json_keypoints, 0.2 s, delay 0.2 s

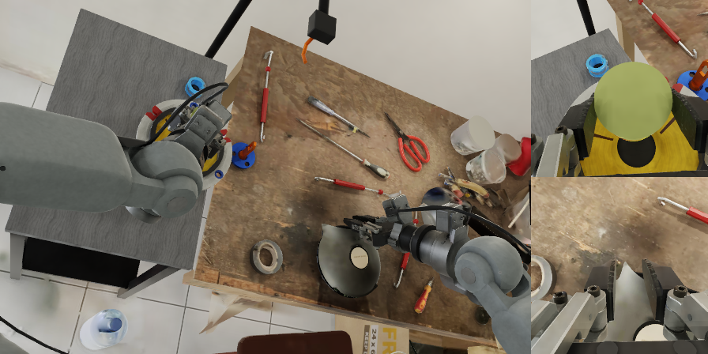R 420 -318 142, 40 25 -88, 52 -86 0, 24. L 528 30 151, 70 -28 -66, -40 -92 -3, 55. Camera 82 235 926, 40 -37 -84, 11 -89 44
{"right": {"points": [371.2, -347.5, 248.0, 408.1, -299.0, 142.4, 431.0, -336.7, 142.2]}, "left": {"points": [444.6, 64.1, 230.3, 513.2, -3.9, 149.8, 543.0, 64.6, 152.1]}}

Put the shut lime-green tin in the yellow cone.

{"right": {"points": [371.1, -347.4, 248.1, 408.1, -298.9, 142.4, 430.8, -336.3, 142.3]}, "left": {"points": [442.0, 66.3, 210.1, 518.9, 17.2, 130.2, 532.3, 48.2, 131.2]}}
